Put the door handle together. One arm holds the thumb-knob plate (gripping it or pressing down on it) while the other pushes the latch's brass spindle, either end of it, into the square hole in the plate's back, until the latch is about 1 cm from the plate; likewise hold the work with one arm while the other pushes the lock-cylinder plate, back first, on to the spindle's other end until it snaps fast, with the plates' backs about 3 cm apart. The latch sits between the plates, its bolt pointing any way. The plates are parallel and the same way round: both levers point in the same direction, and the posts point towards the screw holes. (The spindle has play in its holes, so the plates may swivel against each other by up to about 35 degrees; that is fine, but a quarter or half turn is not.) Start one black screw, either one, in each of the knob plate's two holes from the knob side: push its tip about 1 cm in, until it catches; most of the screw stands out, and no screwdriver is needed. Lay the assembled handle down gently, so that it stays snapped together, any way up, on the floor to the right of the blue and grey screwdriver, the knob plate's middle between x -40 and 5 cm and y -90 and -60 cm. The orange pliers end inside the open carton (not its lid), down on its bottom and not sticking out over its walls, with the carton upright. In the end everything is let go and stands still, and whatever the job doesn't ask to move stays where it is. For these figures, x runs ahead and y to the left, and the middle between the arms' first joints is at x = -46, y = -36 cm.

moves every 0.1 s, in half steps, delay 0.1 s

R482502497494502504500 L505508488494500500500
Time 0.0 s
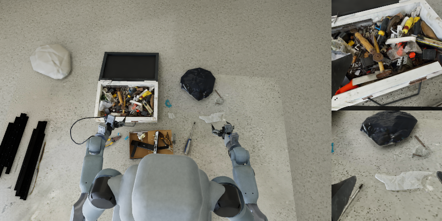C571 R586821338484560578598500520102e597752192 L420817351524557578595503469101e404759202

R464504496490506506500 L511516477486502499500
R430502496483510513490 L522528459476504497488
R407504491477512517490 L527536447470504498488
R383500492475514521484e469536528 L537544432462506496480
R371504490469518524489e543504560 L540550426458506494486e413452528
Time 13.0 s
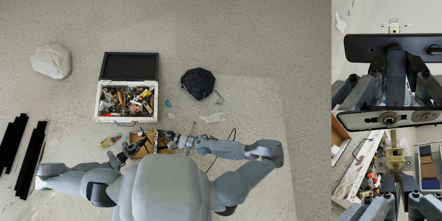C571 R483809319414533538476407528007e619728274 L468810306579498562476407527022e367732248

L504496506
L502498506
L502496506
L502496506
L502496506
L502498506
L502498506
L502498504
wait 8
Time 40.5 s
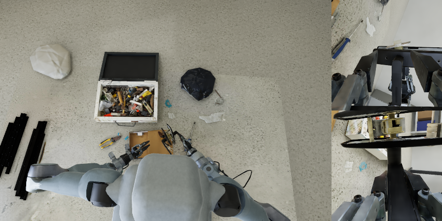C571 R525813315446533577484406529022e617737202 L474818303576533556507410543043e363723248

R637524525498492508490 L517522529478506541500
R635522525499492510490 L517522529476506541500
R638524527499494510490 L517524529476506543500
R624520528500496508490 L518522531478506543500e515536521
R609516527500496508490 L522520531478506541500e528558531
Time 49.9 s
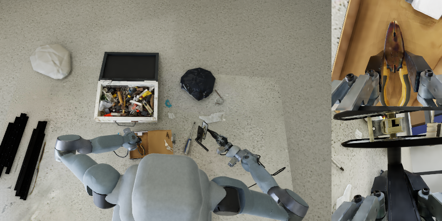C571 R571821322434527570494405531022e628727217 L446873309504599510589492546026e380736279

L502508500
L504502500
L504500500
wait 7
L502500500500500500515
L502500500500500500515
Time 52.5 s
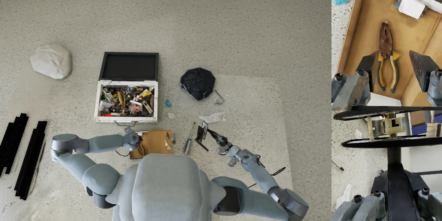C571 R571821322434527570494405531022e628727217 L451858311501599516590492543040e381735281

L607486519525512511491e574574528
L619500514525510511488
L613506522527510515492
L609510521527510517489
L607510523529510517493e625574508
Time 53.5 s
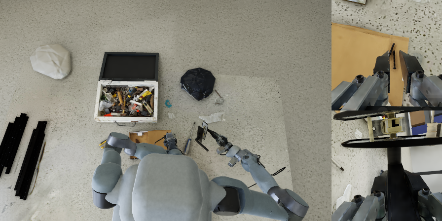C571 R571821322434527570494405531022e628727217 L503861324487578561597499522012e430764287

L498554492
L492540496
L496524500
L498512500e501512476
L498504500e499510478
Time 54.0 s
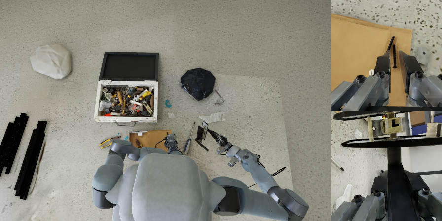C571 R571821322434527570494405531022e628727217 L503869323486578561597499522012e434769280

L496502498
L496502500
L496500502
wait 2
L498506502
L500516502
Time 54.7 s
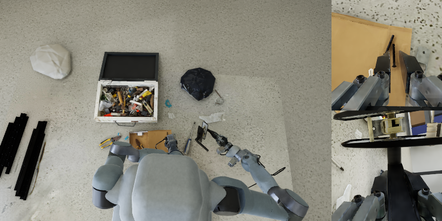C571 R571821322434527570494405531022e628727217 L503869323486578561597499523012e434770277

L500520500
L502518498e509514474
L502520500e508514470
L500522496
L498514498
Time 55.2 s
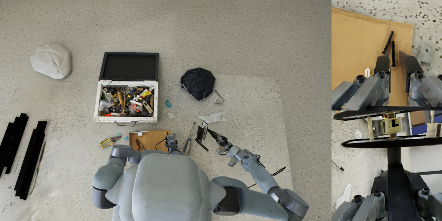C571 R571821322434527570494405531022e628727217 L504874323486578561597499523012e435772274

L500510500
L502508498
L502508498
L500506498
L500502498
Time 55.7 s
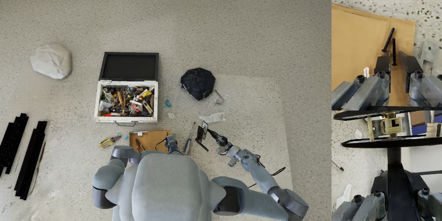C571 R571821322434527570494405531022e628727217 L503875323486578561597499523012e436772273

L500498500498498500488
L500496500498498500488
L500496500500500500495
hold
hold
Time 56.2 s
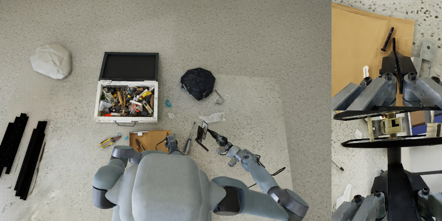C571 R571821322434527570494405531022e628727217 L504875323486578561597499524002e436772273

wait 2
L498502500
L498506500
L500508500
L500500500
L500500500
hold
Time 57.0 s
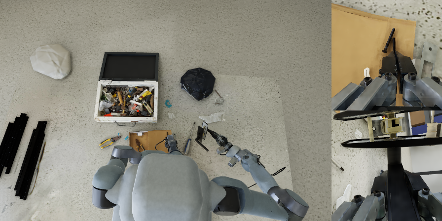C571 R571821322434527570494405531022e628727217 L504875323486578561597499524002e436772273

hold
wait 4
L500488500
L500476500
L502460498500502494499
L504450496498504490499
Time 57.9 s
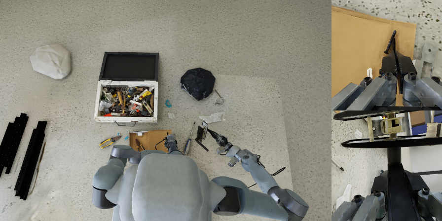C571 R571821322434527570494405531022e628727217 L503872323487579560597498523002e430771274

L503448486493510478499e415488486
L509448480488516465499e389478478
L498456470486516459499
L502454470486516455499
Re505496512 L502454468486518455499
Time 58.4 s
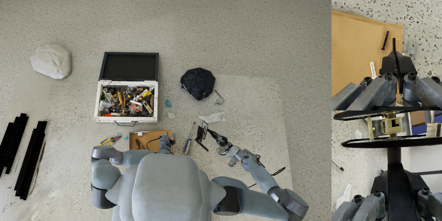C571 R571821322434527570494405531022e628727217 L503861318519584552595471512002e407763271

Re505496514 L498454470486518457499
R484502501 L498456470486518457499
R468506500 L497458472486518457499
R440508497 L493462472486518459499e434448467
R422510494 L493462474486518459499e448456469
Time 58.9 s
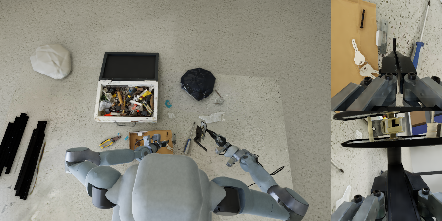C571 R566822322434527570493405531022e628728218 L504850309560573533577436502002e384749266

R400510493 L491464474486516459499
R389514492 L485468477486516459499
R397510491 L485470475486518459499
R412506494500498504490 L483474479486518461499
R434504497 L485474481486516461499
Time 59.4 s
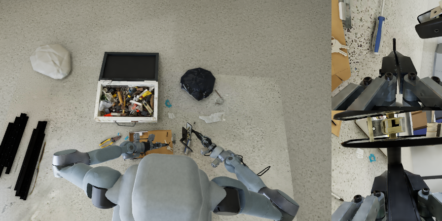C571 R543826321434527570494405531022e623736216 L503839301589544511544410502002e378744263

R444504497 L487474477484516461499
R462504498 L493476474484518461499
R472500497 L493476478486518461499
R484500499 L512492499491512474499
R490500499 L531508518495506488499
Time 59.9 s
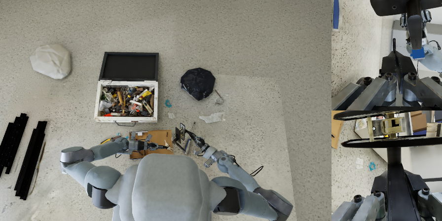C571 R536826320434527570495405531022e620740215 L503831296599511494512401511002e384749267

R492500498 L545504526500504494499
R492500498 L545508526
R494500498 L533506520
R494500498 L523504515
R492500498 L510502507
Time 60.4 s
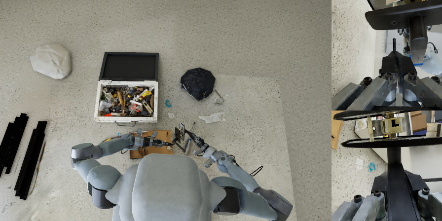C571 R536826320434526570495405531022e620740215 L512832301599508492509401511002e392754272

R492500498 L506500504e503496512
R494500498 Le501494512
R494500498
R492500498
R492500498
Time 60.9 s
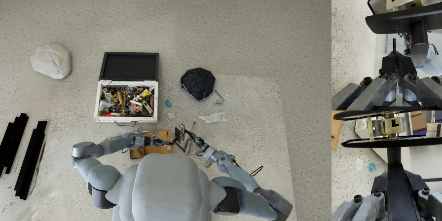C571 R536826320434527570495405531022e620740215 L513832302599509492510401511002e393754273

R494500498
R494500498
R492500498 L506500504
R492500498 L508500508
R494500498 L506502508502500498499
R494500498 L504502508
R494500498 L506504510502502500499e513496525
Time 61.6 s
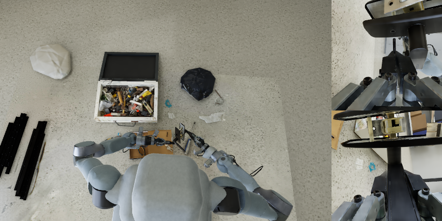C571 R536826320434526570495405531022e620740215 L514832303599508492508401510002e394754275

R494500498 L504502508e511494527
R494500498 L502504506
R494500500 L502504504
R496500500 L506502504
L506502504
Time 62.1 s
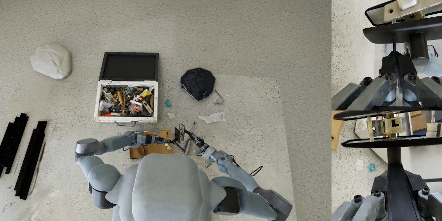C571 R535826320433526570495405531022e620740215 L515832305599507491508401509002e396754278

L504502504e509496518
L506502506e509494522
L506502504
L506502504
L506500506
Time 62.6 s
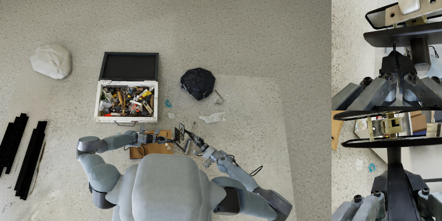C571 R535826320433526570495405531022e620741215 L516832306599508491509401509002e397753281

L506500506
L506500506
L500500500
L500500500
hold
